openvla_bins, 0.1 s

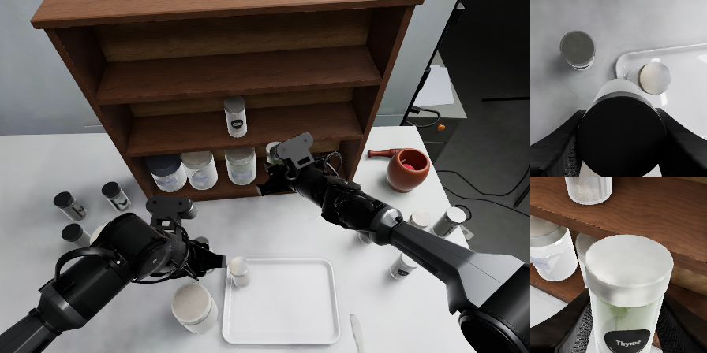R 27 -30 699, -44 -32 84, 86 -41 30, 41. L -131 152 590, 21 26 94, 97 2 -22, 43. Camera 778, -2 -58 -81

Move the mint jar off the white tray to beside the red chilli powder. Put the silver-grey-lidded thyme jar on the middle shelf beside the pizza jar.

126 122 122 132 136 141 0 115 127 131 127 125 128 0
